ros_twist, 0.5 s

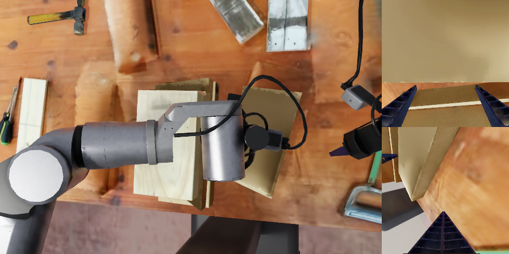R 271 -306 54, -31 64 -71, 30 -64 -71, 0. L 316 -76 51, 2 8 -100, -98 18 0, 103. Camera 322 -210 804, 0 30 -95, 1 -95 -30

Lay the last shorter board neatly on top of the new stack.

right_twist: {linear: {x: 0.002, y: 0.009, z: -0.021}, angular: {x: 0.00, y: 0.00, z: 0.00}}
right_gripper: {position: 0.000}
left_twist: {linear: {x: -0.005, y: -0.029, z: -0.021}, angular: {x: -0.07, y: 0.03, z: -0.01}}
left_gripper: {position: 0.103}
